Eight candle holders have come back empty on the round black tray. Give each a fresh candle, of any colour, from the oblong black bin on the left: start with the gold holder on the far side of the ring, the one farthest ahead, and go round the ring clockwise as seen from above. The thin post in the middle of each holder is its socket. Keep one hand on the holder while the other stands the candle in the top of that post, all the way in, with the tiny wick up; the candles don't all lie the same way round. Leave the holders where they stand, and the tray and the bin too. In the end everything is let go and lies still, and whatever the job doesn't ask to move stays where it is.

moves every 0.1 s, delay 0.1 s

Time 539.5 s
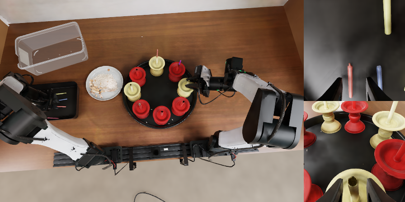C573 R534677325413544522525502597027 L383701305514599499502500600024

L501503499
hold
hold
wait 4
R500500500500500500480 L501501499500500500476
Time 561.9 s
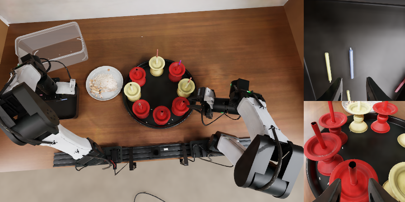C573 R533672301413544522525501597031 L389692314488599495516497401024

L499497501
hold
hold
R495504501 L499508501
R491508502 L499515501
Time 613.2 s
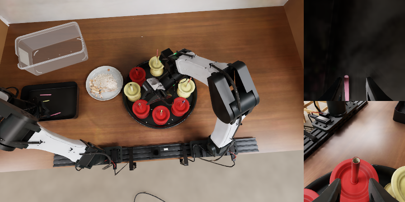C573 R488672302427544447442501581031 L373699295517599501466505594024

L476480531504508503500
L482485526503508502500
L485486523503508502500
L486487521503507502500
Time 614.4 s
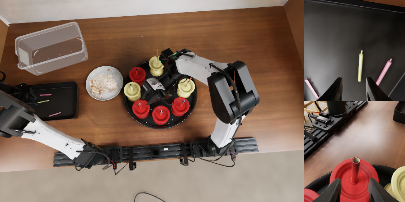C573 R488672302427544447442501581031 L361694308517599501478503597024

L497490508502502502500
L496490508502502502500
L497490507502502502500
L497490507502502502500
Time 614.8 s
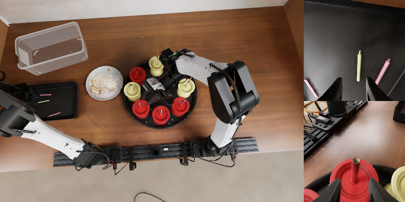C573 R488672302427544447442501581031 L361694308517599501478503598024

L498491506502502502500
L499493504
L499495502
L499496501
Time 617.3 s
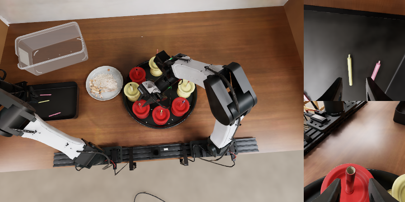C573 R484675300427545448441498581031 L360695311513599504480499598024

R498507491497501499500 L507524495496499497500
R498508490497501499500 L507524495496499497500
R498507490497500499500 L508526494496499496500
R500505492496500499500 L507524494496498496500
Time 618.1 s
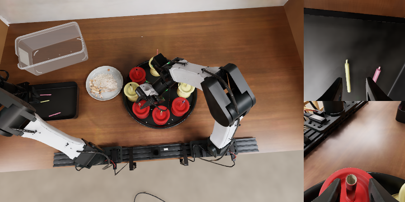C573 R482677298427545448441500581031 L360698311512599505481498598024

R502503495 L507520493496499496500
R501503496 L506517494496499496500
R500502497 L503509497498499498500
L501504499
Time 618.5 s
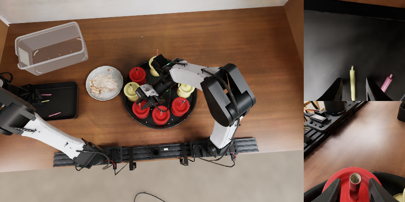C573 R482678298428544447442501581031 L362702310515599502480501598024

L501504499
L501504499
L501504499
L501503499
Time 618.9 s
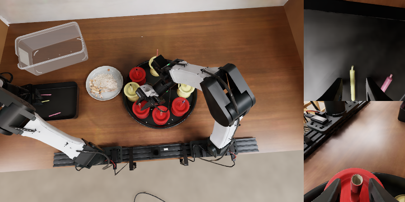C573 R482678297427544447442502581031 L362702310515599502480501598024

R500500500500500500475 L501503499499500499476
R500500500501500500475 L501504499499500500476
R501500500501500500490 L500504498499500500494
L501503497
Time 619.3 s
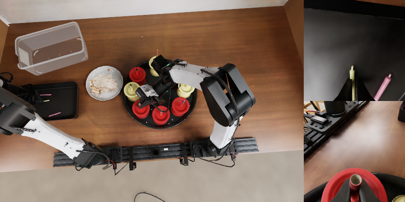C573 R482678297427543447442502581010 L362702311515599502479501598003

L501503498
L501503498
R501500500501500500505 L501503498
L501503497
L501503497
L501503497
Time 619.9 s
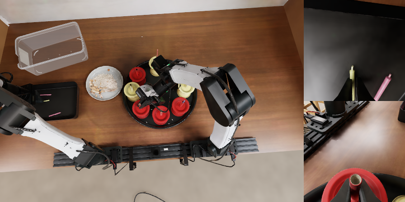C573 R482678297427543447442502581010 L362702311515599502479501598003

L501503498
L501503498
L501503497
L501503497
L503481497502504502498
L505459497506507505498
L512442497511511509498
L515428499517514514498
L521424501520517517498
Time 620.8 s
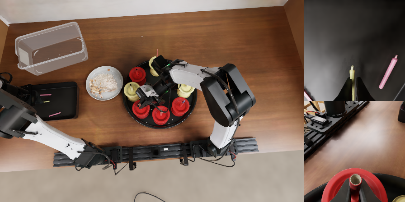C573 R482678297427543447442502581010 L365695308513599505484498599003

L525429501521519516498
L531437500520520515498
L533441499520520514498
L537453499520519514498
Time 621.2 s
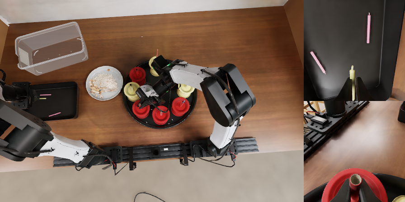C573 R482678297427543447442502581010 L374676307499598521501479598003

L540463499519518513498
L536473499515515510498
L537478500514515510498
L539481501515515511498
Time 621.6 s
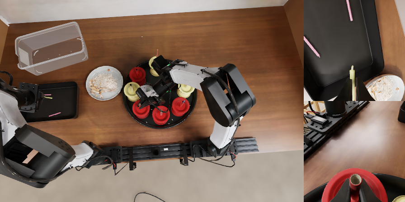C573 R482678297427543447442502581010 L385667306491593537518465592003

L538483500514514510498
L538482507515513510498
L539483513516514511498
L536485513514512509498
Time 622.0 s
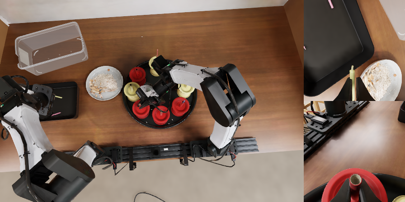C573 R482678297427543447442502581010 L398665307487586550535457583003

L536485512514511509498
L537485514514510509498
L534486511513508509498
L533486507512507509498
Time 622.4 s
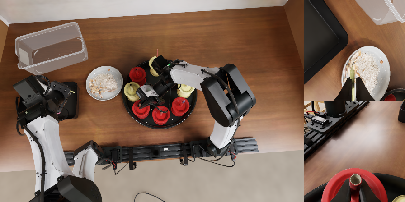C573 R482678297427543447442501581010 L411663313489576564552450569003

L534488503513507510498
L531487501512506509498
L530487499513505510498
L531487500514505510498
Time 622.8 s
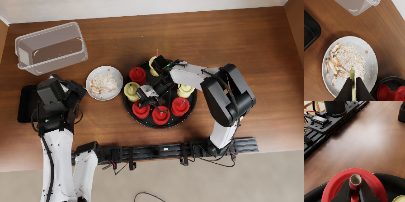C573 R482678297427543447442501581010 L425662315491567574564447556003

L528489499513504510498
L526488494513504510498
L527487490514504510498
L523486490514503510498
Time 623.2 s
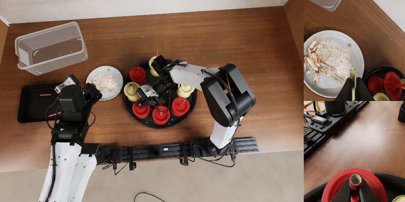C573 R482678297427543447442501581010 L439661315496557582576448540003

L522485488515502510498
L522485486515502510498
L519485486515501509498
L517485486516500508498
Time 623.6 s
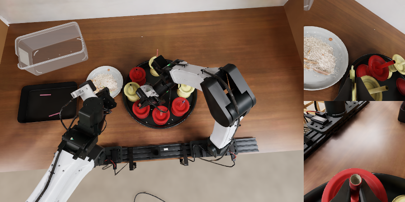C573 R482678297427543447442501581010 L453660311502547588585453523003

L518485484517501509498
L515486484516500508498
L511486481516500508498
L511487477517500507498
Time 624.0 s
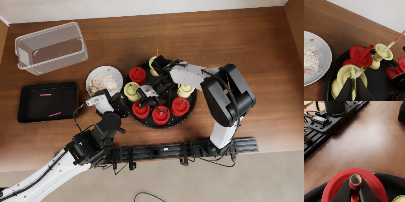C573 R482678297427543447442501581010 L464659305510535593591460506003

L509487478516500506498
L509488480516499506498
L509491483515499506498
L509494485514500506498
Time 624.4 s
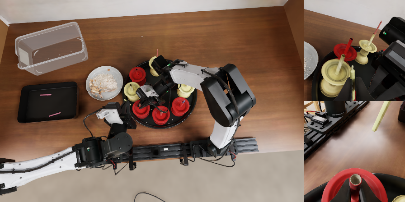C573 R482678297427543447442501581010 L474658297517523596594467491003

L500493493510497504498
L499496503508496505498
L502497508506497504498
L504502509505500508498
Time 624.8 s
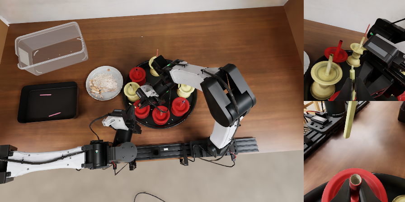C573 R482678297427543447442501581010 L478657294519513597593467486003

L503503509504500510498
L504503508503501509498
L505503507502502508498
L506502507502502507498
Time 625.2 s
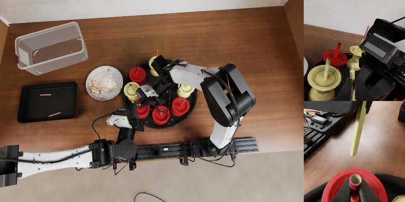C573 R482678297427543447442501581010 L480659297518511598595471486003

L506501506502503505498
L506501506502503505498
L503500505501502504498
L502498503501501504498
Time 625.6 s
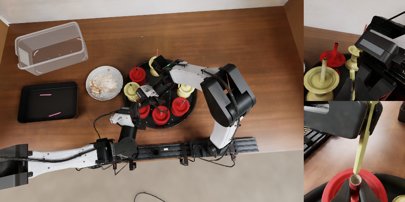C573 R482678297427543447442501581010 L482660298519510598595475484003

L501496502
L500495502
L500495502
L500494502
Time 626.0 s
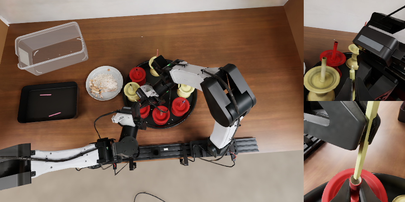C573 R482678297427543447442501581010 L482661298519511598596477483003

L500494502
L500495501
L501496501
L501497501
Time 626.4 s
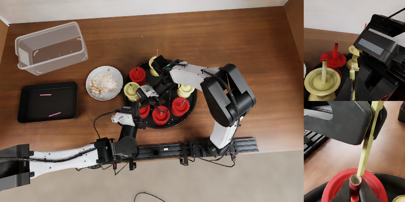C573 R482678297427543447442501581010 L482660299519510598596478483003

L501498500
L501498500
L501498500
L501498500
L501498500
L501498500
L501498500
L501498500
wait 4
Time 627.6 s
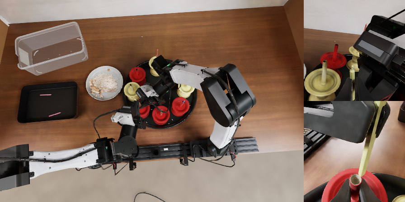C573 R482678297427543447442501581010 L482660299519510598596478484003

hold
L502502498500501501498
L504504497499502503498
L504505497499502503498
L503507498499502504498
L503508498499502504498
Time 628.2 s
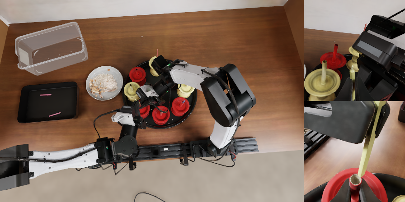C573 R482678297427543447442501581010 L482660299519510598596479484003

L503509498499502505498
L502509498499501505498
L502509497499501505498
L501509497499501505498
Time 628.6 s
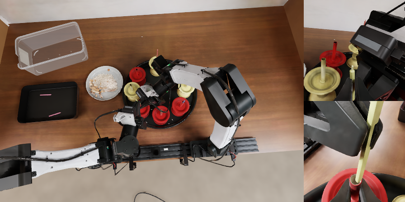C573 R482678297427543447442501581010 L483661299520512597597481483003

L501507497499501504498
L500505498500501503498
L500504498
L500504498
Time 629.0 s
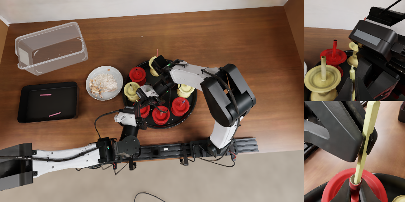C573 R482678297427543447442501581010 L483662299520512597597483482003

L500505498500501503498
L500505498
L499504499
L498504499
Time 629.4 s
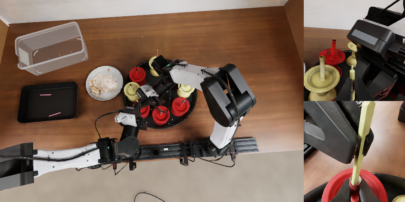C573 R482678297427543447442501581010 L483662298521512597597483482003

L498504499
L498504500
L498504500
L498504500
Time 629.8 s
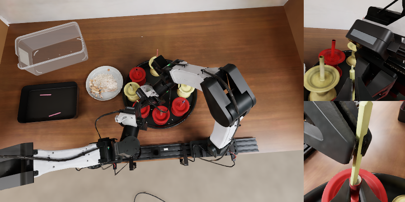C573 R482678297427543447442501581010 L483662298521512597597484481003

L498504500
L500500500500500500498
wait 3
L500500500501501505498
L500500499503502511498
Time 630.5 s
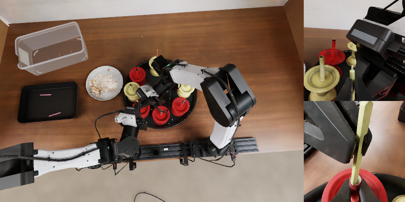C573 R482678297427543447442501581010 L483662298521512597597484481003

L500501499503502515498
L500501499504503517498
L500502499503502514498
L500500499502501510498
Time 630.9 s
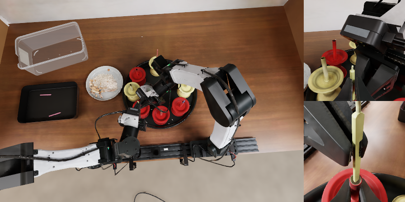C573 R482678297427543447442501581010 L484663298522513597598498478003

L500503500500499503498
L501504502499498498498
L501505502499497496498
L501505502499498497498
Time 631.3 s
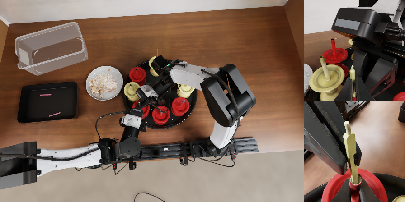C573 R482678297427543447441501581010 L484665298522514596597504477003

L500504502499498498498
L501504502499498498498
L501502502499498498498
L501500501499499497498
